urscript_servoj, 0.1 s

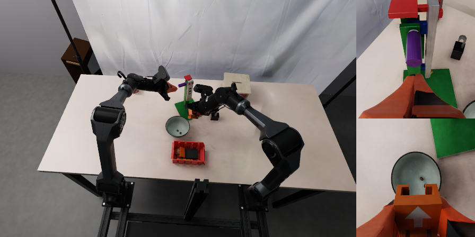R joints 32 99 -77 22 51 9, 323 -27 199, 20 45 -87, 22 -89 -40, 39. L joints -9 117 -87 -69 55 100, 469 69 196, 32 -79 -52, -93 -38 0, 0. Camera -193 48 943, 54 0 -84, 2 -100 2
servoj([0.5505, 1.7259, -1.3487, 0.3870, 0.8850, 0.1530]) # right
rq_move(156) # right
servoj([-0.1523, 2.0496, -1.5216, -1.1992, 0.9527, 1.7484]) # left
rq_move(255) # left

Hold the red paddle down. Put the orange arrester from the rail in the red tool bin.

servoj([0.6007, 1.7619, -1.3261, 0.3461, 1.0193, 0.3009]) # right
rq_move(255) # right
servoj([-0.1547, 2.0427, -1.5331, -1.2119, 0.9493, 1.7340]) # left
